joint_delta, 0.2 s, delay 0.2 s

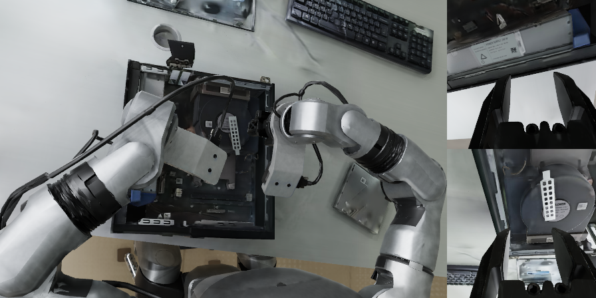R joints -86 -42 68 5 -8 -22 87, 298 -57 149, 17 -2 -99, 16 99 0, 41. L joints -90 72 -73 -18 -9 34 -91, 261 152 164, 4 -5 -100, -94 35 -6, 43. Camera 152 200 700, 19 -31 -93, -6 -95 30

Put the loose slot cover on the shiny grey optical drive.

R472556550585485400444499 L442470438506489481497499
